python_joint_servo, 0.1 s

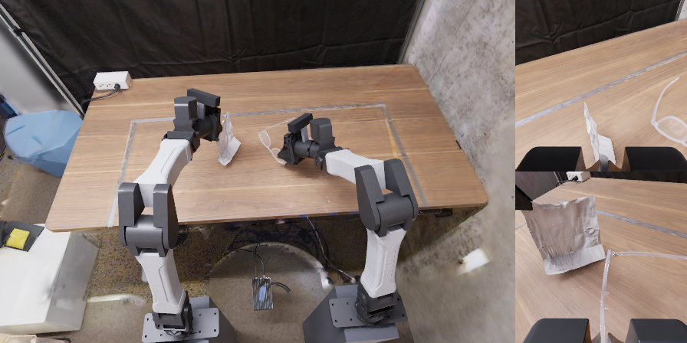R joints 10 116 73 9 -34 -6, 487 -68 79, 58 68 -46, 66 -72 -23, 6. L joints -7 113 90 -6 20 10, 545 132 169, 77 -44 -46, -49 -87 2, 7. Camera -108 37 891, 55 -2 -83, -7 -100 -2
right.servo_j([0.180, 2.024, 1.272, 0.161, -0.596, -0.100])
right.gripper.move(0.006)
left.servo_j([-0.125, 1.970, 1.563, -0.111, 0.354, 0.170])
left.gripper.move(0.007)

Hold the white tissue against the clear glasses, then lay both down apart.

right.servo_j([0.185, 2.049, 1.307, 0.192, -0.573, -0.076])
right.gripper.move(0.000)
left.servo_j([-0.195, 1.912, 1.760, -0.368, 0.351, 0.192])
left.gripper.move(0.000)
